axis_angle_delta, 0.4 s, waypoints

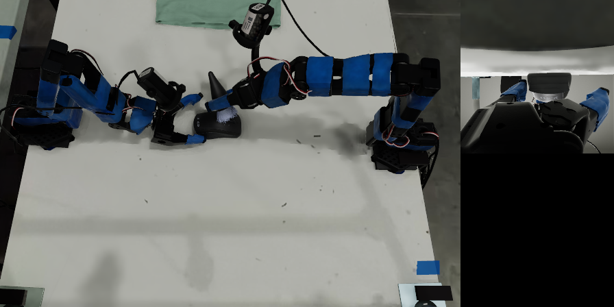R 27 4 96, 7 73 -68, 72 -51 -48, 35. L -2 44 20, -4 -93 -37, 100 -5 1, 77. Camera -276 -16 657, 34 0 -94, 7 -100 3

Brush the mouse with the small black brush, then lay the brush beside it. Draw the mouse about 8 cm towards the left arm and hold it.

right position: 5.0 0.3 -3.0; rotation: -0.26 0.57 -0.78 40.4; gripper: 1.9
left position: -0.2 3.5 1.5; rotation: 1.00 -0.04 -0.04 9.5; gripper: 7.7
